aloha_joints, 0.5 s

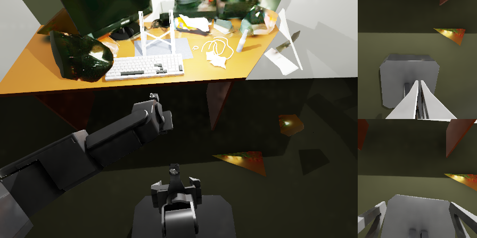R joints 8 5 75 -101 14 -68 60, 296 36 81, 62 7 -78, 11 -99 -1, 91. L joints 28 -22 -62 98 55 64 -67, 479 81 84, 13 -19 -97, 9 -98 20, 4. Torso joints 18. Base. Camera 218 24 624, 50 0 -87, -1 -100 0
[0.494, -0.379, -1.074, 1.716, 0.953, 1.119, -1.178, 0.04, 0.134, 0.090, 1.301, -1.756, 0.241, -1.182, 1.050, 0.91, 0.018, 0.000, 0.000, 0.000]

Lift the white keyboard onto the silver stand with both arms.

[0.494, -0.379, -1.074, 1.716, 0.953, 1.119, -1.178, 0.05, 0.135, 0.089, 1.301, -1.756, 0.241, -1.182, 1.052, 0.91, 0.018, 0.024, 0.006, 0.000]
